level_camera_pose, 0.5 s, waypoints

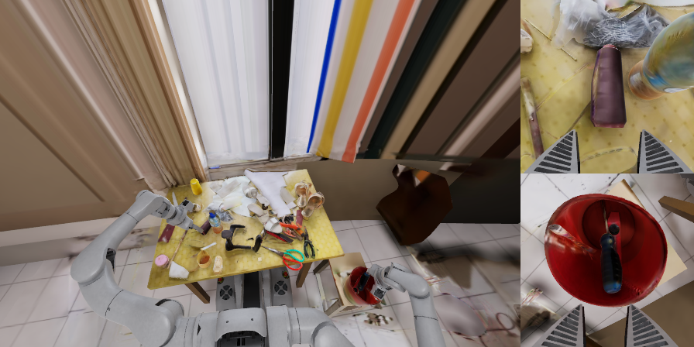R 560 1119 333, 22 93 30, -81 0 59, 45. L -392 1025 562, 20 96 19, 89 -10 -45, 64. Camera 1121, -2 72 69, 100 3 0
R640780333522593530419500559045 L402756390520596519589490455064

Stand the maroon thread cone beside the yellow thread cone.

R640780333522593530419500559046 L406774395519596520589492454066
